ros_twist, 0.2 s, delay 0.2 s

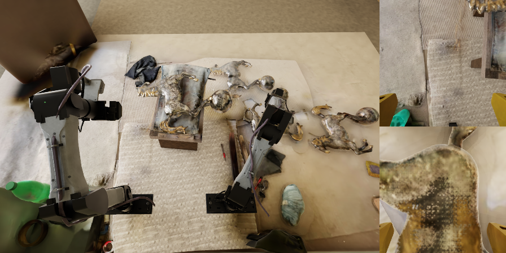R 427 -535 57, -9 -44 -89, -95 30 -5, 94. L 275 259 453, 48 -1 -88, -2 -100 0, 94. Camera -92 -49 1026, 47 0 -88, -1 -100 -1

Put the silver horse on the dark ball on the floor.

right_twist: {linear: {x: -0.001, y: -0.003, z: -0.002}, angular: {x: 0.00, y: 0.00, z: 0.00}}
right_gripper: {position: 0.094}
left_twist: {linear: {x: 0.000, y: 0.000, z: 0.000}, angular: {x: 0.00, y: 0.00, z: 0.00}}
left_gripper: {position: 0.094}
